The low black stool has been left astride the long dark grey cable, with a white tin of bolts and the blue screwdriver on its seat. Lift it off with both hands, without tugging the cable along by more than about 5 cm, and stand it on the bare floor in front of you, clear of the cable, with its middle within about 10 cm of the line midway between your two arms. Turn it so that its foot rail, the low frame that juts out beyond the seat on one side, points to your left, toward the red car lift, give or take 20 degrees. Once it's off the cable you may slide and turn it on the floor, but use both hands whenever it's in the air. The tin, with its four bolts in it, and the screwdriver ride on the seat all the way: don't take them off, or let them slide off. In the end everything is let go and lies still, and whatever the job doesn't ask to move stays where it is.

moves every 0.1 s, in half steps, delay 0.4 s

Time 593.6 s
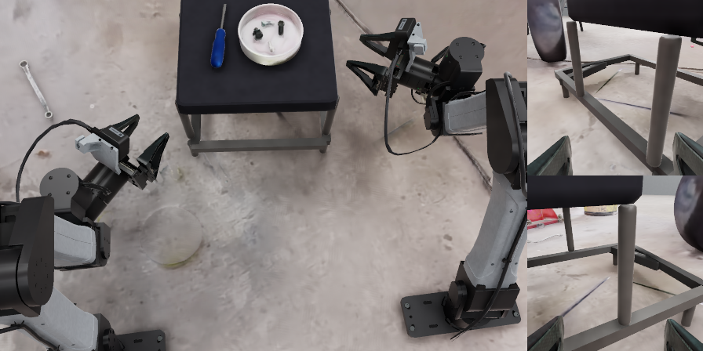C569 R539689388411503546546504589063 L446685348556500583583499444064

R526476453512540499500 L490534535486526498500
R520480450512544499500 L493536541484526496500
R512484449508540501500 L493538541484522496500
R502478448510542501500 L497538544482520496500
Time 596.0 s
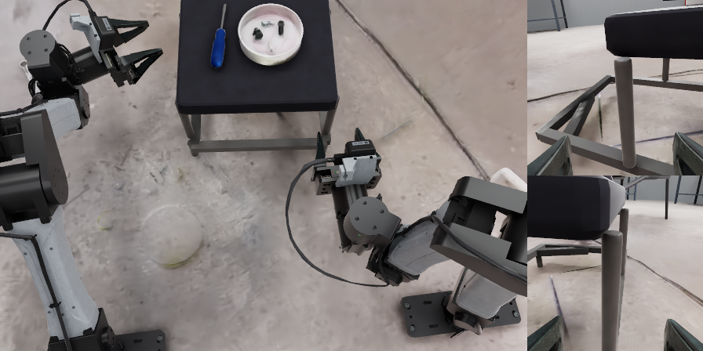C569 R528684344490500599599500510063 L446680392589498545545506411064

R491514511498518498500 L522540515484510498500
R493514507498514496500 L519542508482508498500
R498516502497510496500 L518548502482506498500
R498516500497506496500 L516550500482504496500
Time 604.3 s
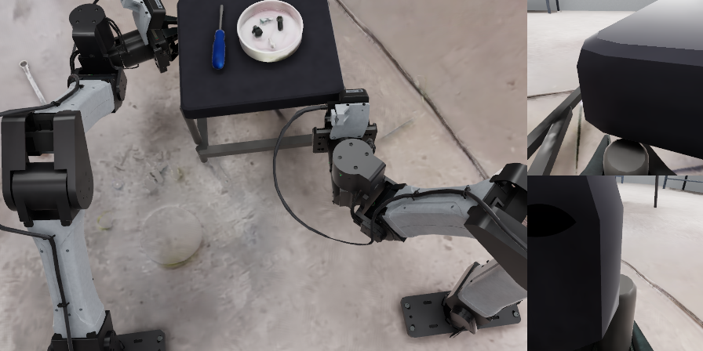C569 R528680361496509599600495504015 L466679397589505544545495411014

R520390519540474535490 L503360456547474496490
R521384527543466531490 L504358448549468494490
R516384520543472531490 L505358456551474494490
R507382509543482531490 L507358473551486496490
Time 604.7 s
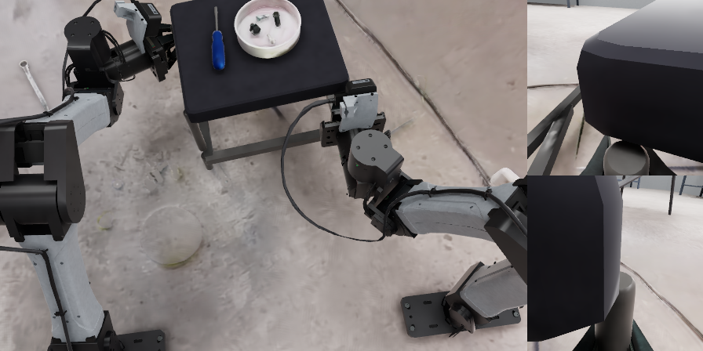C569 R530676363485508599599494515015 L464678392583507555555492417014

R508372515547478530490 L506354468555482494490
R509372513547482530490 L504354470555484494490
R501372506547484530490 L503354474555488494490
R496368500549492530490 L503354490557498495490
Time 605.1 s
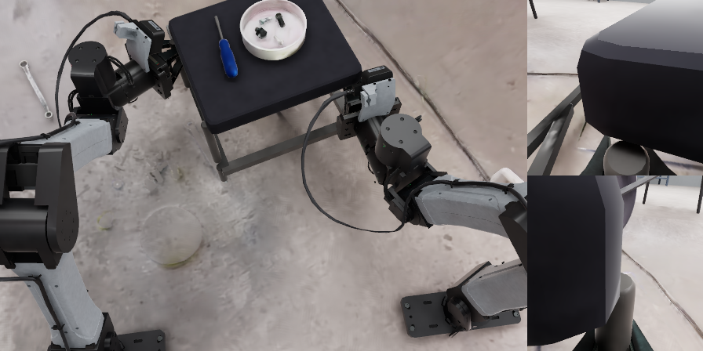C569 R533677367471511595596497529015 L463678385574510567568492427014

R498366500549498530490 L503354494557500495490
R498366500549498530490 L503354494557500495490
R498366500549498530490 L501354494557500495490
R498368500549498530490 L501354494557500495490
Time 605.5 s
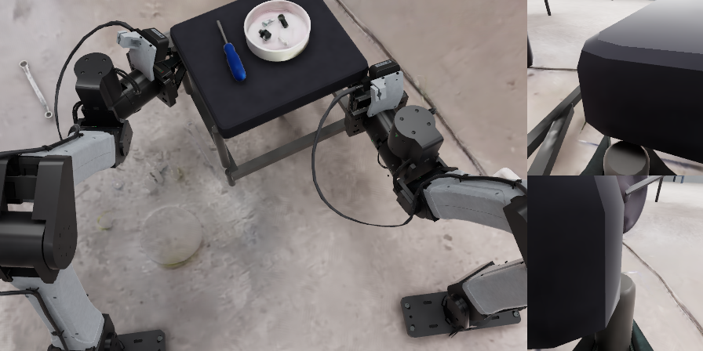C569 R535678369465512593593498536015 L464678382568512572573492432014

R502368516549482526490 L501352474559484493490
R504368517549484526490 L503354474559486493490
R503368529552468522490 L503354458561472491490
R497376542550460520490 L504356452562464489490
R495384556548450516490 L505360440562452487490
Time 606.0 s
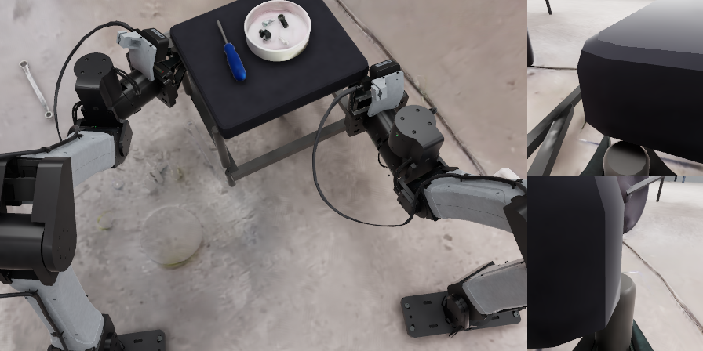C569 R535678369464512593593499536015 L464678382568512572573492433014

R485392561544446515490 L507366438560448485490
R482396562543446513490 L511366441562448485490
R477398560543444513490 L515368445562448485490
R473400561541444515490 L517370446560448487490
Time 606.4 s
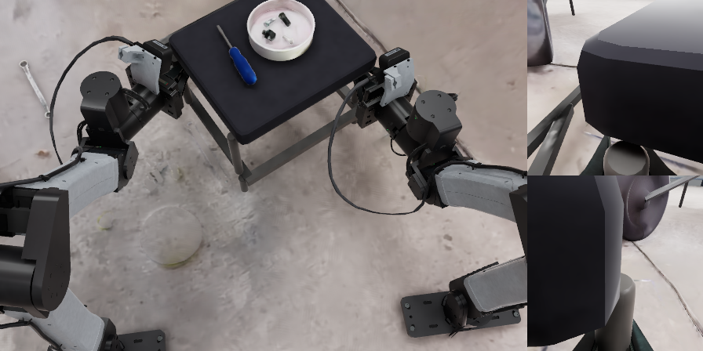C569 R536676373449510585586500552015 L464674374555513583584494446014

R465404558537444514490 L520376448558446489490
R459410556533444514490 L520388448552446488490
R456420551527444513490 L524404451546446489490
R450436546521444513490 L524422452539446491490
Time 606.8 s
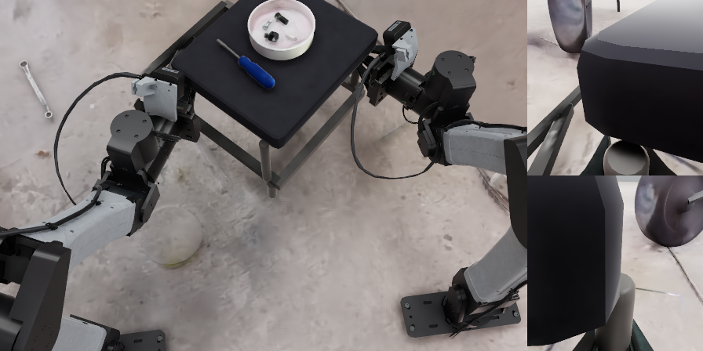C569 R535677383427510568568502573015 L465674363530515594595494471014

R449450540513448510490 L523440456531448494490
R452462534507452509490 L526454465525450495490
R454476529499458506490 L523464479521450494490
R458488527495462505490 L519476490519452496490
